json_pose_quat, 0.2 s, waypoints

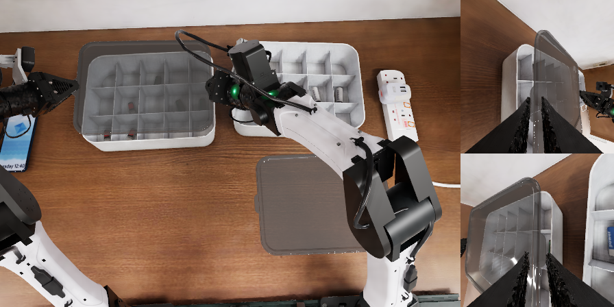R 489 53 118, 55 53 -65, 6 -79 -61, 21. L 495 370 133, 57 -63 -53, -5 -67 74, 17. Camera 66 24 793, 36 0 -93, -4 -100 -1
{"right": {"position": [0.489, 0.053, 0.118], "rotation": [0.315, -0.905, 0.065, -0.278], "gripper": 0.021}, "left": {"position": [0.495, 0.370, 0.133], "rotation": [0.394, 0.870, 0.100, 0.280], "gripper": 0.017}}

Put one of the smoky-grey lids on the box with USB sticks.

{"right": {"position": [0.490, 0.060, 0.121], "rotation": [0.326, -0.900, 0.068, -0.282], "gripper": 0.020}, "left": {"position": [0.497, 0.371, 0.123], "rotation": [0.387, 0.874, 0.099, 0.278], "gripper": 0.015}}
